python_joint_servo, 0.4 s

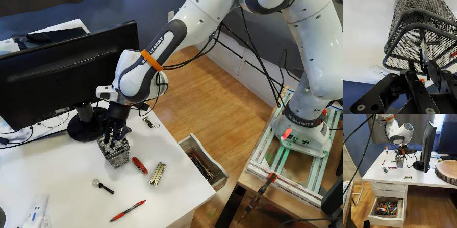R joints 7 42 32 -107 30 161 -87, 471 -540 145, 59 -1 -81, 0 100 -1, 27. Camera 736 -97 877, -53 -35 -77, -55 84 0
arm.servo_j([0.129, 0.726, 0.560, -1.868, 0.527, 2.806, -1.525])
arm.gripper.move(0.027)

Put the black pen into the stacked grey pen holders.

arm.servo_j([0.072, 0.615, 0.590, -1.934, 0.544, 2.748, -1.512])
arm.gripper.move(0.032)
